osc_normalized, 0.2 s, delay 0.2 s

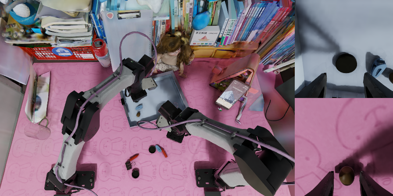R 192 -139 19, 0 0 -100, 91 -41 0, 30. L 370 38 50, 0 1 -100, -90 -44 0, 42. Camera 48 -6 822, 37 -1 -93, -2 -100 0

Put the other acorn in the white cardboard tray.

[-0.002, 0.000, 0.000, 0.000, 0.000, 0.000, 0.33, -0.153, 0.113, 0.016, -0.002, -0.001, 0.028, 0.43]
